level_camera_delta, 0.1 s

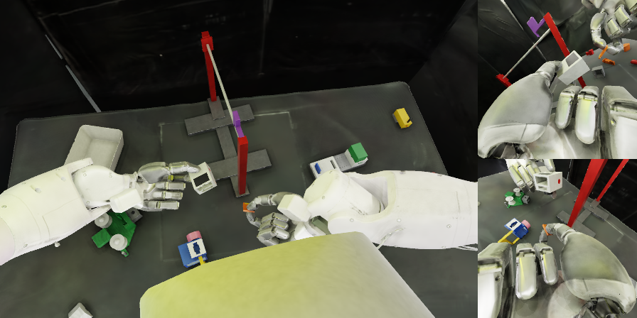R 23 645 180, -87 28 40, 11 -69 72, 2, tips -42 -91 191, -40 -97 191, -27 -77 97, -7 -79 92, 11 -86 82. L -84 621 251, 96 -27 4, 28 95 -11, 25, tips -47 76 195, -48 112 195, -27 78 98, -5 80 94, 13 86 84. Camera 800, 0 91 42, 100 0 0

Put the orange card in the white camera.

R481494501513487497498t500501500i500500500r500500500 L500500500500500500475t500500500i500500500r500500500
